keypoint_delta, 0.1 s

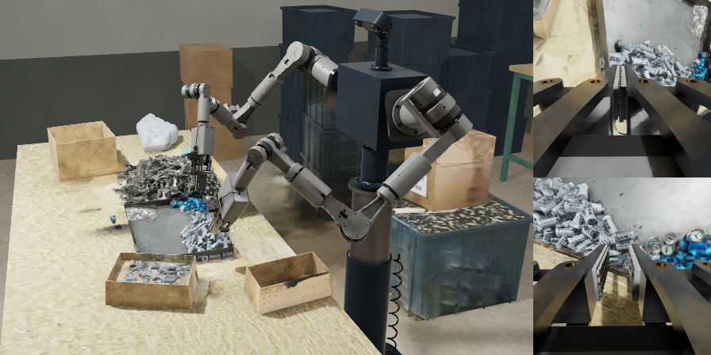R -219 736 1925, -4 91 -42, -53 34 78, 19. L -145 727 1582, -38 80 46, -19 -55 81, 1. Camera 845, 0 34 94, 100 0 0

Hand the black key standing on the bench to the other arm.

R514497546507517530500509539 L554499472514516486515509493
